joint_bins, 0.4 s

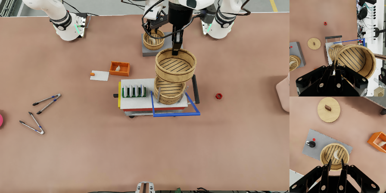R joints 72 18 7 -116 -4 134 53, 114 61 147, 0 0 -100, 49 -87 1, 41. L joints -19 -4 -28 -107 15 116 -135, 460 130 428, 33 1 -94, 94 -11 33, 8. Camera 829 27 933, -35 -2 -94, 0 100 -2

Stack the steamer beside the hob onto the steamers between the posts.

124 129 132 129 126 128 129 117 128 128 128 128 128 128 128 0
